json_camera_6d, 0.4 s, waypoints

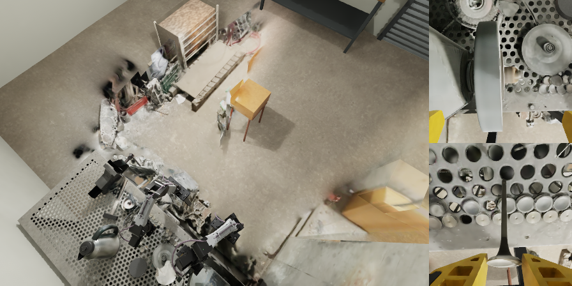R -416 549 1423, 4 29 96, -76 -62 22, 26. L -145 649 1165, -31 68 67, -76 -60 26, 94. Camera 1639, 0 -40 -92
{"right": {"position": [-0.416, 0.549, 1.423], "rotation": [-0.653, 0.733, -0.191, -0.756, -0.616, 0.222], "gripper": 0.026}, "left": {"position": [-0.145, 0.649, 1.165], "rotation": [-0.579, 0.426, -0.695, -0.755, -0.602, 0.260], "gripper": 0.094}}

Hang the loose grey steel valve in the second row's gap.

{"right": {"position": [-0.404, 0.556, 1.422], "rotation": [-0.592, 0.806, 0.026, -0.776, -0.578, 0.254], "gripper": 0.015}, "left": {"position": [-0.144, 0.649, 1.165], "rotation": [-0.578, 0.426, -0.696, -0.755, -0.602, 0.260], "gripper": 0.094}}
